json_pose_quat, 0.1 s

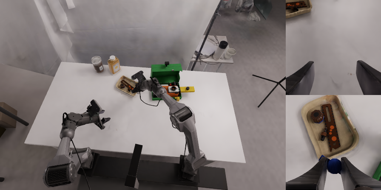R 461 28 139, 43 37 -82, 63 -77 -2, 19. L 221 210 171, 46 -53 -71, -75 -66 0, 55. Camera -150 -30 1059, 51 2 -86, 6 -100 1
{"right": {"position": [0.461, 0.028, 0.139], "rotation": [0.109, -0.899, -0.318, -0.280], "gripper": 0.019}, "left": {"position": [0.221, 0.210, 0.171], "rotation": [0.160, 0.841, -0.383, 0.347], "gripper": 0.055}}

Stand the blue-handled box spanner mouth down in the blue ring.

{"right": {"position": [0.479, -0.018, 0.148], "rotation": [0.090, -0.914, -0.273, -0.287], "gripper": 0.000}, "left": {"rotation": [0.159, 0.841, -0.383, 0.348]}}
